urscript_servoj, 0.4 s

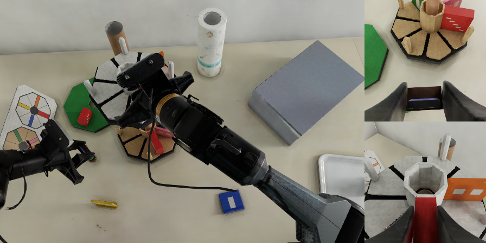R joints 56 108 -116 -19 53 25, 362 98 361, 67 45 -59, 56 -83 0, 22. L joints 23 85 -47 -49 57 105, 302 282 157, 39 -51 -77, -79 -61 0, 35. Camera 70 22 865, 39 0 -92, -5 -100 -2
servoj([0.9721, 1.8763, -2.0246, -0.3279, 0.9166, 0.4341]) # right
rq_move(199) # right
servoj([0.4089, 1.4865, -0.8143, -0.8539, 0.9989, 1.8307]) # left
rq_move(165) # left

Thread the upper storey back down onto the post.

servoj([1.0055, 1.8613, -1.7084, -0.5218, 0.7000, 0.7118]) # right
rq_move(255) # right
rq_move(255) # left
